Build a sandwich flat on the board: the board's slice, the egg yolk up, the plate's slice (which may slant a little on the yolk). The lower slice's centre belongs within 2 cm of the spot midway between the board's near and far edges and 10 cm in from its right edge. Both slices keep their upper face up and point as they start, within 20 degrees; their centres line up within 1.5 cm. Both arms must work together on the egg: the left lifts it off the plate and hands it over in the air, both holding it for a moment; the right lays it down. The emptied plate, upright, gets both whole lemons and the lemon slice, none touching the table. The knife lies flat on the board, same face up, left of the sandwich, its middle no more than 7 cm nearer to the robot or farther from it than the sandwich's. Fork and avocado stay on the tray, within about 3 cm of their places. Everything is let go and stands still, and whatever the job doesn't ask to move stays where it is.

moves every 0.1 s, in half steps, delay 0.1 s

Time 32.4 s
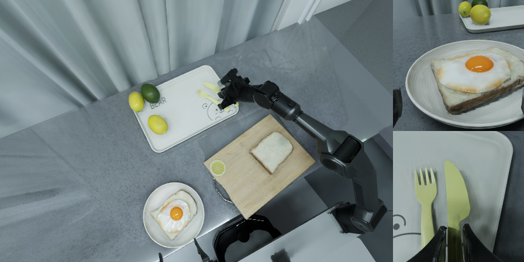C569 R522678360449573545566500575014 L485672229462521590593504538100

R500494500
hold
hold
hold
R507500470495506497500 L498496504490502502500
R514496440491512496500 L499492506479502503500
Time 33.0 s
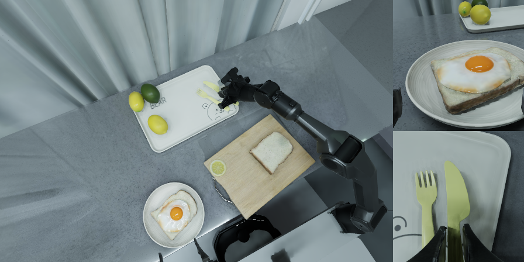C569 R523677360448573545566500575014 L485672229462521590593505538100

R512498446491512496500 L499488506481502502500
R509500438494512495500 L500472509481504507500
R513508429493512492500 L499464513481506507500
R519512421491514491500 L498462514479506508500
R520512419493516492500 L498462514477506507500
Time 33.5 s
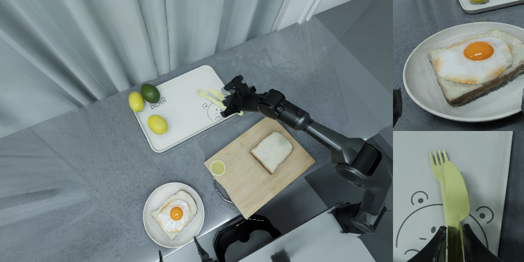C569 R526674348454576546573502569014 L485674230464536586593513534100

R519514416493514492500 L498464514476508509500
R521518417493514490500 L498466514476510509500
R522522418496512489500 L497468516476510509500
R525526417497512488500 L497468516476512509500
R526530420499512488500 L496468518476512509500
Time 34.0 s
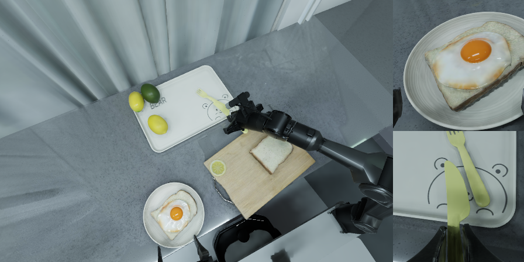C569 R529671332459579547579504562014 L484672231467549581594521526100

R529532419501510489500 L496470518476514509500
R529534419502510490500 L496472518477516507500
R529534423503508488500 L497472516480516506500
R526534424505506489500 L501472518480520504500
R529536423507504490500 L502472521481520502500
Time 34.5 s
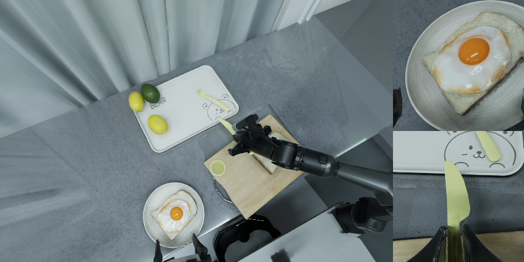C569 R533670313462579549583505556014 L484670234470562573594531513100

R530540426508502488500 L503474521482520501500
R532542427509502489500 L506474520483520499500
R532542427509500489500 L506476520481522498500
R533544429512498488500 L506478520482522496500
R531554437514498489500 L506478520483526494500
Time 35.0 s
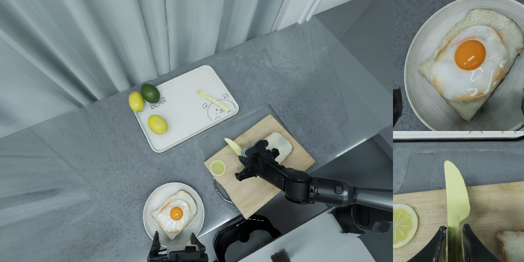C569 R537671293459576551583508556014 L483668237479573565594534492100

R530562450515498487500 L508480521485528493500
R526562463513498486500 L511480518488526492500
R517564486513498486500 L512480521489530491500
R513564501514500484500 L514480522488532488500
R512558512512500484500 L516480518492528488500
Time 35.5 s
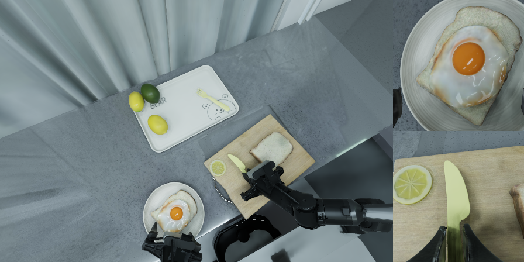C569 R540675282456574551581509557014 L481668240490581557591531472100

R513552515513500482500 L520482518494532484500
R513548515512500479500 L519484520493536481500
R515548516512500479500 L523480517497530483500
R515546516513500477500 L526480516499530482500
R516546514513500477500 L527480517501530478500
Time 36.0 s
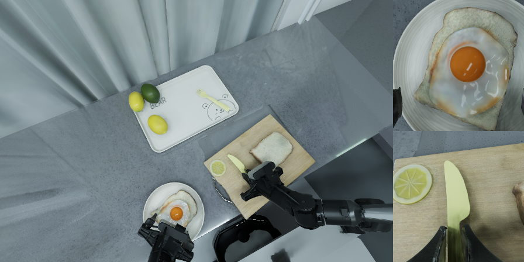C569 R540676282454573551581511557014 L480669243503586551586524454100

R516538514511500481500 L527480517501530478500
R513524510508502488500 L530480516504532478500
R507510508505502494500 L533480515503532475500
R506506505 L534478511504526478500
R505504503 L536474508507518481500
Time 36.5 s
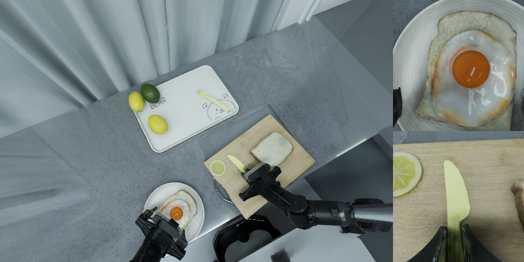C569 R541682283459573554581501559014 L478671246518587546578516440100

R504504502 L536470503508510484500
R504504500 L537466502507508485500
R503504499 L539468502505508485500
L539468502505508485500
L535472501504506486500
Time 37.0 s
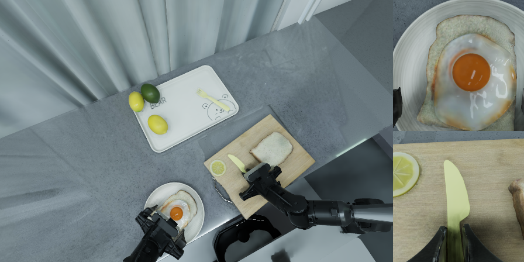C569 R541682284460573555581501558014 L478671247521586546576515437100

L528482497502504490500
L520488496501504494500
L511492496
L506496496
hold
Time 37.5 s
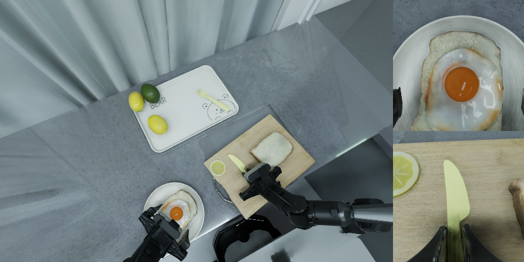C569 R541682284460573555581501558014 L482668247527584547575512436100

hold
hold
hold
R500500500500500500517 L501518503500500491500
R500500500500500500517 L502534505500500485500
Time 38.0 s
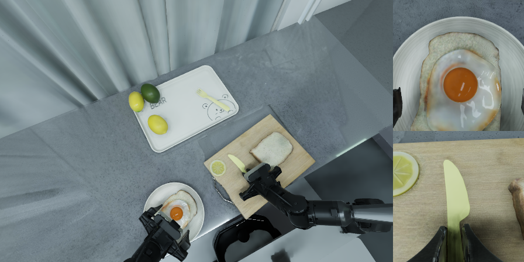C569 R541682284460573555581501558014 L482667247527584547575512435100

R502470501499498497510 L502548505501500478500
R499440497497494497500 L502558505500502476500
R503434493492484490500 L498542504499500484500
R502432490489476486500 L499526502500500491500
R502442490487468485500 L500514500
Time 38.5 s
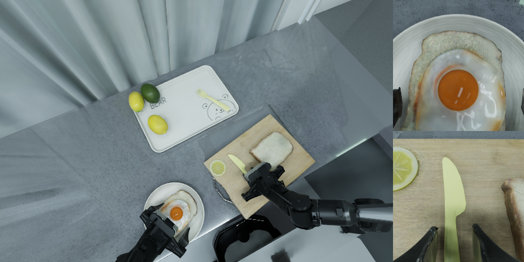C569 R543678283465578551579495561030 L483673248536579549576505436100

R503450488486462487500 L503512497
R501452487484460491540 L503512497
R495452487485458495540 L503512497
R493450486484456501540 L503510497
R491450487484456506535 L501506498
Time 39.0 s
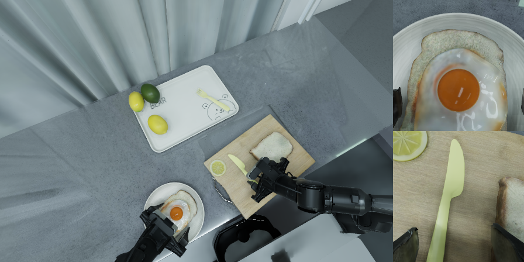C569 R548674281470589534561491578071 L483675248537579549577503436100

R489450486484454510522
R487448485484454515507
R484448486486454520500
R483446485486456525500
R483444485487456527500
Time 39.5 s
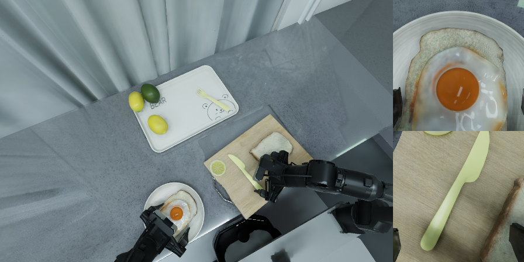C569 R552671278467594512535501594099 L483675248538579548577503436100

R482446487488458530500
R483444485489458534500
R483446485491460540500
R483448485492462542500
R483450484492464542500
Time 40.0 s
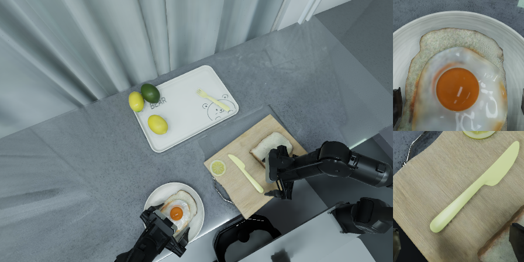C569 R554667277457590492504511599099 L483675248538579548577503436100

R483450485492468545500
R483448485493470548500
R483448485494474550500
R483446485496476551500
R479450488496486542500
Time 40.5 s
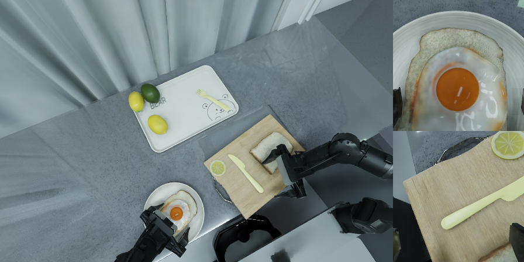C569 R556664274444579476477512596099 L483675248538579548577503436100

R478450490498488543500
R480450491496490547500
R481452493496492542500
R479450493496494542500
R481448493495494544500
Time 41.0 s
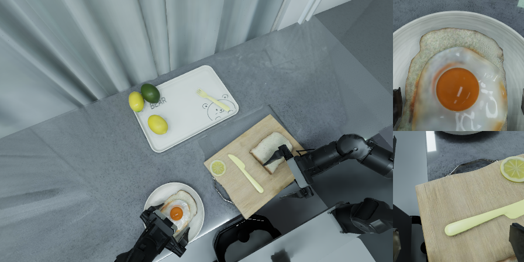C569 R557662273434569471463504593099 L483675248538579548577503436100

R480452495494496537500
R478454496494500528500
R477458498492504523500
R477460498491506520500
R476460500489506519500
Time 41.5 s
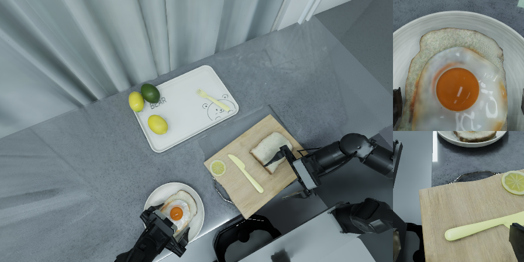C569 R557660272429563468458499591099 L483675248538579548577503436100

R478460501489508519500
R479462502491506516500
R483470499492504512500
R487478499493504510500
R491484500497502507500
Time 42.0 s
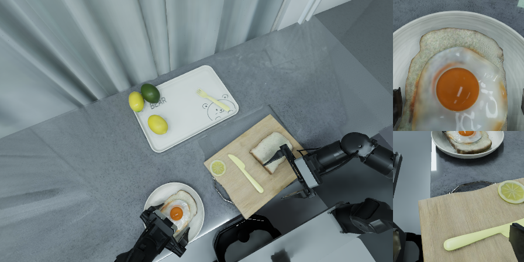C569 R555657272425558468460500592099 L483675248538579548577503436100

R496490500
R497496501
hold
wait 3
L500506500498502499500
L500512500499504497500
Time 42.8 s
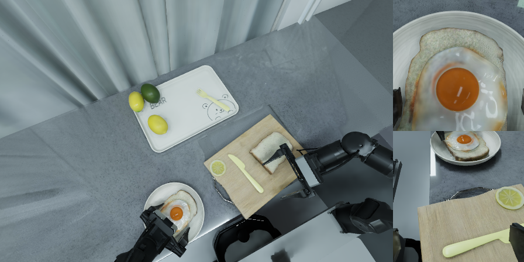C569 R554656272423556468461500592099 L483675248538579548577503436100

L500516500499506497500
L501518498499506497500
L501512498
L501510498
L500510500
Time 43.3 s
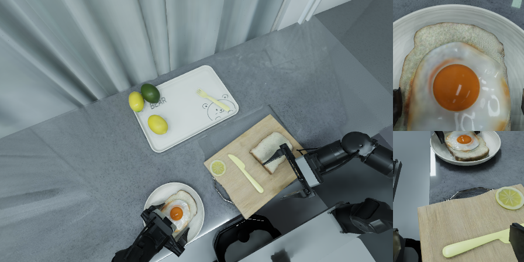C569 R554656273423556468461499592099 L483678248541579546575501434100

L500510500
L500510500
L499510502
L497512501497500501500
L498514499
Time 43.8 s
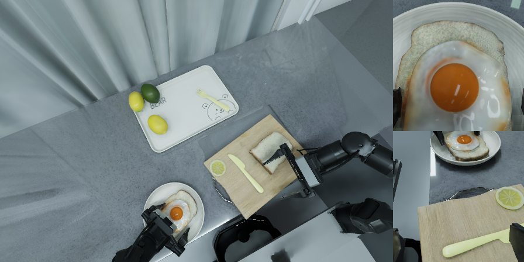C569 R554656273423556468461499592099 L483679248541578546574500433100

L500500500500500500500
L500500500
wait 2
L502500501503502499500
L502500501505504498500
L501500498505502498495
L503500499503502499495
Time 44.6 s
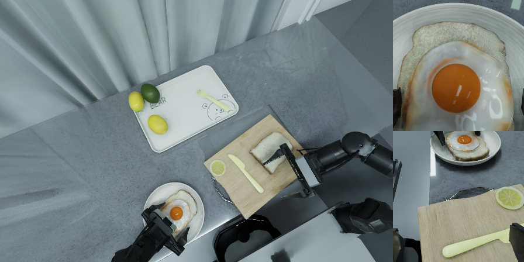C569 R554656273423556468461499592099 L483679249542577548574501433099

L503500497501502498495
L503500497499502497495
L503500497499502497495
L503500497498500499495
L503500497498500499495
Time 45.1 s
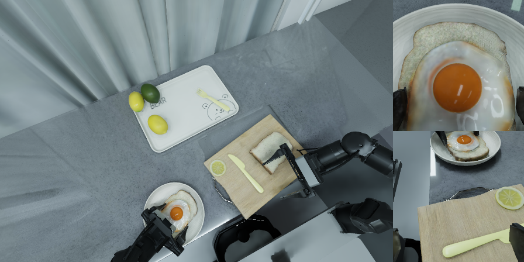C569 R554656273423556468461499592099 L483679249542577548573502432090

L503500499500500500495
L503500499500500500495
L503500499500500500508
L503494499
L501488498
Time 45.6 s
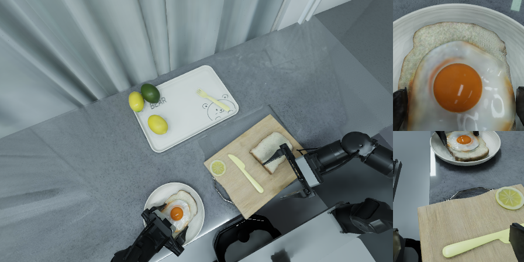C569 R554656273423556468461499592099 L483679249542577548573502432089

L501470498
L501456503502498505500
L503458503502500505500
L506470501
L509480500
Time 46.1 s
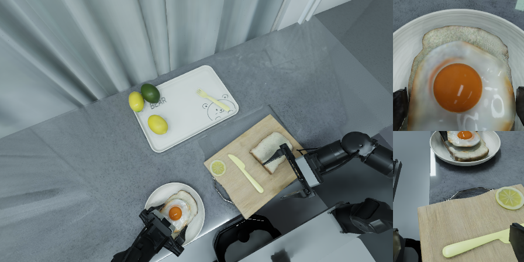C569 R554656273423556468461499592099 L482676249540578549576502435089

L507484499
L507482499
L506482501
L509486500
L510490498
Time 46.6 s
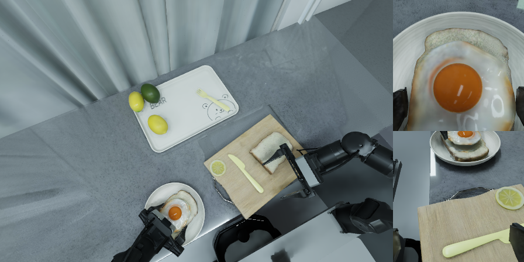C569 R554656273423556468461499592099 L482675249539578549576504435089

L511494496
L509496495
L509498495
L509498495
L509498495
L509498495
L509498495
L510498493
L511498494
L511498494
L511498494
L510498493
L511498494
L511498494
L511498496
L509498495
L510498493
L511498494
L521480498502500501500
L530460501505498504500
L557462511506504501500
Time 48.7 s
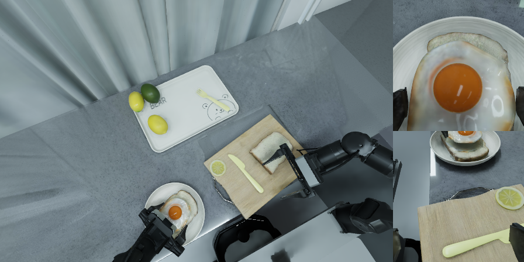C569 R554656273423556468461499592099 L483672249537578551575507435089

L576476517505512494500
L577488520506516492500
L577492524505516489500
L577490529506516487500
L570492530507514490500
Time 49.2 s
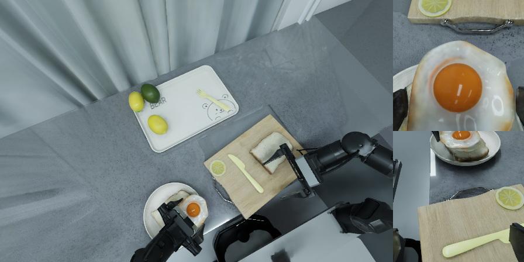C569 R554656273423556468461499592099 L498668252545575548567507426089

L572490531508514488500
L573492533505514489500
L567492537505510489500
L565492541505510489500
L563492549505508489500
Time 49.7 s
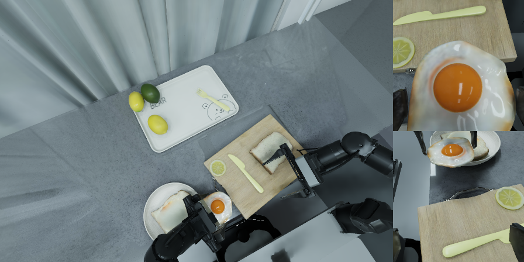C569 R554656273423556468461499592099 L516665254560570540553503415089

L557492553507506490500
L554490556506504492500
L548490558508500493500
L542492557507498494500
L533494557509494495500
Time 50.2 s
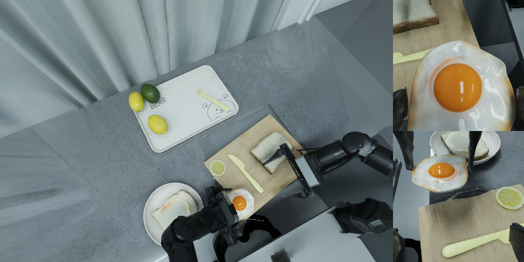C569 R554656273423556468461499592099 L530663256570565529540498408089

L514496555510488498500
L508496554511486501500
L506496553511486501500
L505496555511484501500
L504498554511484501500
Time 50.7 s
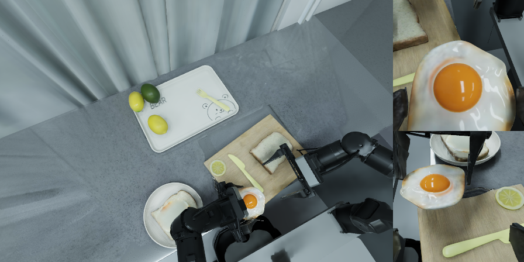C569 R554656273423556468461499592099 L537662258575562523533495406089

L504498554510482502500
L503498556510482502500
L502498558512482503500
L497498558513482501500
L492500556512480503500
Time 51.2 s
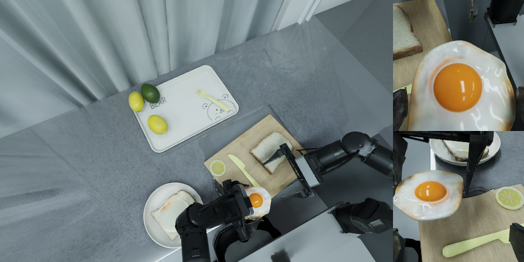C569 R554656272423556468461499592099 L541661258577560519529493405089

L488500554512478503500
L487500551514478504500
L486500553514478504500
L486500553514478504500
L483504552513478506500
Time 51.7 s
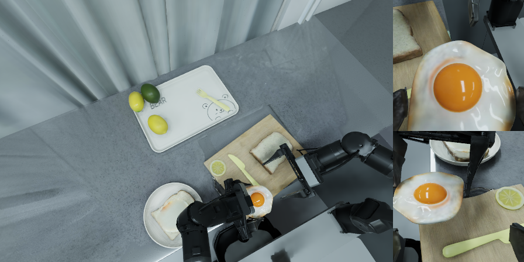C569 R554656272423556468461499592099 L543661259579559519529493404089

L481506551512478508500
L480506548513478510500
L480506544511480509500
L482506538510484507500
L485504528508488506500
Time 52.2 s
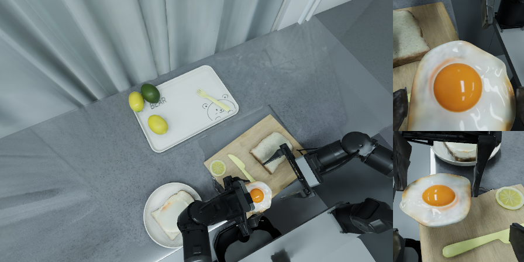C569 R554656272423556468461499592099 L542661262577559523532495405089

L488504521506490505500
L491502514503494503500
L494502508
L497500503
hold
